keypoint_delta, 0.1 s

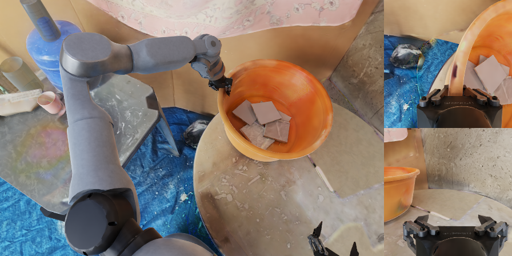R 454 822 84, 54 24 80, 82 2 -57, 102. L 145 822 606, 37 92 13, 90 -32 -29, 15. Camera 960, 0 88 48, 100 0 0

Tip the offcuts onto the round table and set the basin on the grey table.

L505450495503497490533490486
